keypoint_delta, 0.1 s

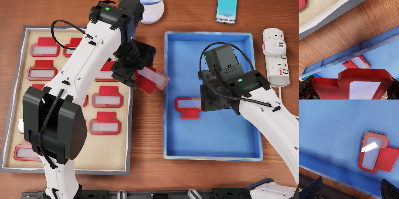R 149 770 269, -16 94 31, 9 33 -94, 61. L -28 742 306, 32 94 -14, 54 -6 84, 70. Camera 888, -1 95 30, 100 1 0

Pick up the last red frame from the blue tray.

R509510517500521465493496467 L496504488484506479476507524
